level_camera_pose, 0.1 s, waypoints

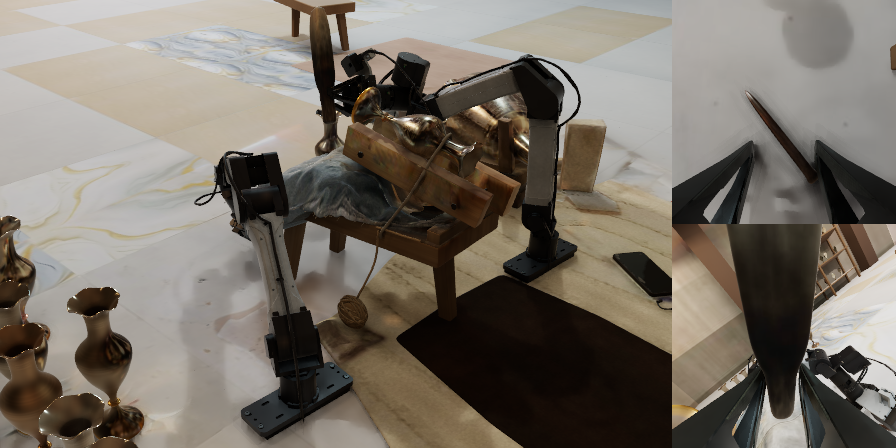R -15 468 1454, -91 -17 -38, -41 59 70, 37. L -169 835 1462, 30 89 34, 78 -3 -63, 64. Camera 851, 0 47 88, 100 0 0
R496617614409483462459559570037 L458709615530589534578497437064

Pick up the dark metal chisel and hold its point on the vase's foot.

R496617614409482462459558570000 L458710617530589534578498437065
